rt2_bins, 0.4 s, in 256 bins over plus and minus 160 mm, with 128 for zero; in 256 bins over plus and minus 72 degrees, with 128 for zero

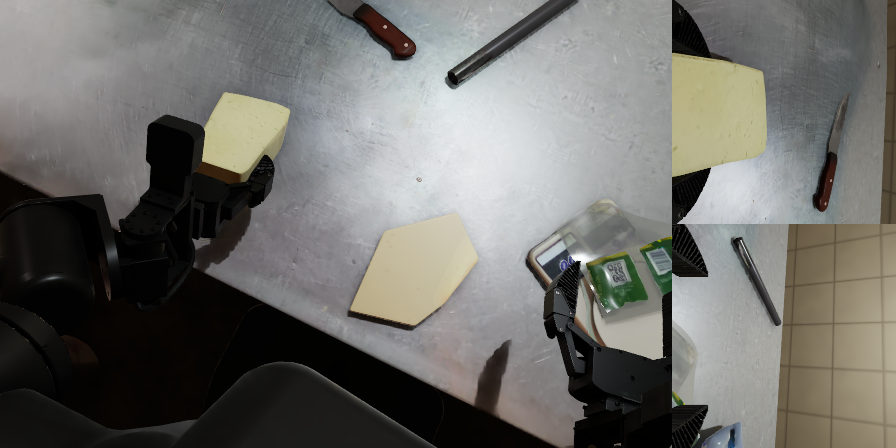R 367 -222 155, 95 15 -27, 16 -99 0, 105. L 317 277 71, 74 10 -66, 14 -99 0, 85. Camera 148 38 778, 19 9 -98, 44 -90 0

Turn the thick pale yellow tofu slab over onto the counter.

0 128 128 128 128 128 128 0 128 128 127 128 128 128 64
